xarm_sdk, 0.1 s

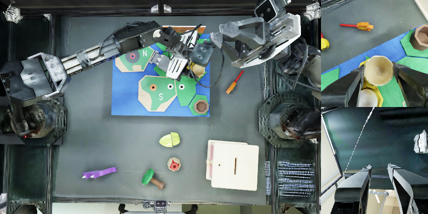R 164 -116 463, 19 93 32, -16 35 -92, 22. L 166 -120 157, -30 -62 -72, -91 42 2, 37. Camera 6 -14 861, 5 2 -100, 0 -100 -2
right.set_servo_cartesian([163.7, -115.6, 463.2, -70.7, 12.3, -7.2])
right.set_gripper_position(314)
left.set_servo_cartesian([165.8, -120.4, 156.5, 178.5, -43.8, -113.5])
left.set_gripper_position(541)

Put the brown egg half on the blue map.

right.set_servo_cartesian([162.9, -116.4, 470.2, -70.1, 11.9, -7.1])
right.set_gripper_position(309)
left.set_servo_cartesian([174.6, -123.2, 156.2, 179.6, -44.7, -113.0])
left.set_gripper_position(339)
